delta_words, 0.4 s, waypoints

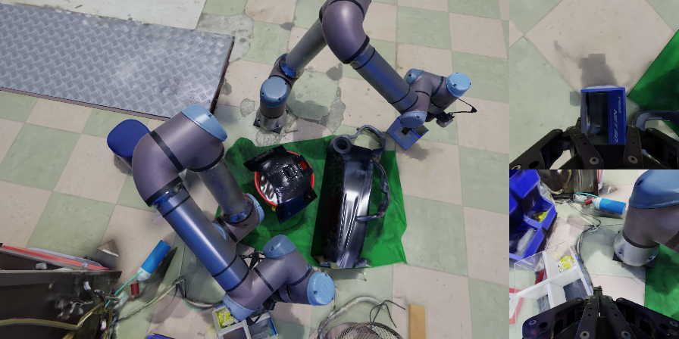R 15 979 -58, -48 88 -5, 9 10 99, 0. L 690 1046 591, 0 100 0, -80 1 -60, 59. Camera 1132, 0 94 35, 100 0 0

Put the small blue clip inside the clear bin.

R right 1 tipaway 0 open 40 L right 1 close 1
